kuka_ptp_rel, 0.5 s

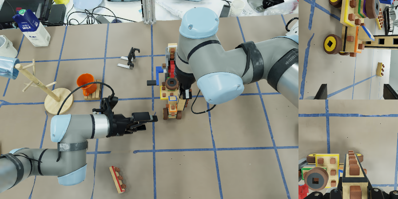R joints 104 -82 102 -111 -90 104, 480 -110 198, -1 1 -100, -100 0 1, 32. L joints -92 -104 -143 -1 35 334, 390 5 131, 19 -82 -54, 10 -53 84, 84. Camera 177 -20 802, 42 4 -91, -2 -100 -5

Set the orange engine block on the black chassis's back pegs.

R: PTP_REL {A1 -0.03, A2 -0.07, A3 -0.39, A4 -0.02, A5 -0.06, A6 -0.03}
R: GRIP(45.6)
L: GRIP(84.2)
